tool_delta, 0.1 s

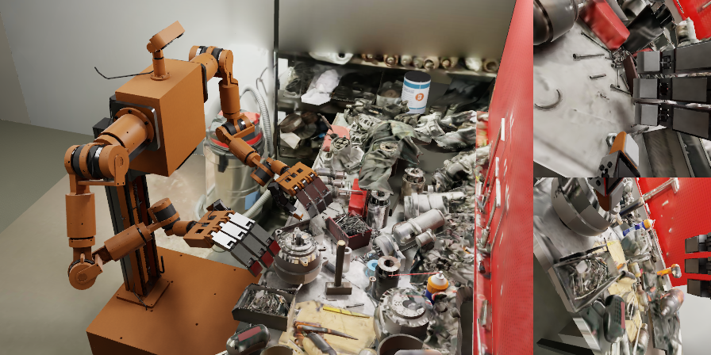R -40 1072 1202, 60 80 4, -3 -3 100, 114, tips -129 -32 146, -226 -161 109, -205 -195 105, -176 -220 91. L 146 1247 1575, 34 94 -4, 89 -34 -30, 26, tips -134 66 123, -124 96 122, -99 122 122, -76 146 111. Camera 1281, 0 56 83, 100 0 0

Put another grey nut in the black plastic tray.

R500500500t500500500i501500501m501500501r500500500 L504502509499497509499t500500500i499501500m500500500r500500500
